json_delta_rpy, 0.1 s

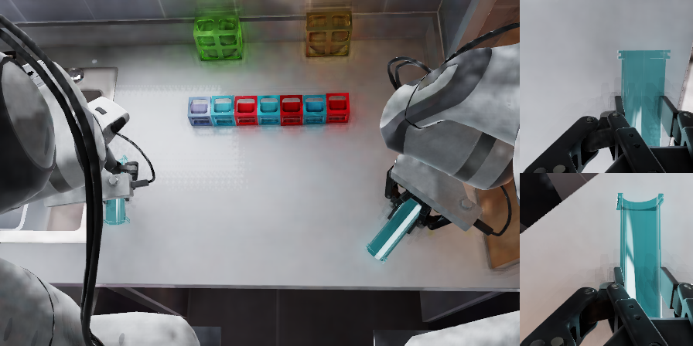R 265 -191 24, -33 28 -90, 64 77 0, 37. L 312 346 21, -15 -2 -99, -14 99 0, 38. Camera -2 2 912, 37 7 -92, 2 -100 -7

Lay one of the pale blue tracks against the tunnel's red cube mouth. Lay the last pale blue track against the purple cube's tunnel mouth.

{"right": {"position": {"x": 12.0, "y": -1.5, "z": 4.4}, "rotation": {"roll": 0.0, "pitch": -0.1, "yaw": -2.6}, "grip": 0.00}, "left": {"position": {"x": 9.5, "y": -2.1, "z": 3.6}, "rotation": {"roll": 0.1, "pitch": -0.1, "yaw": 4.1}, "grip": 0.00}}
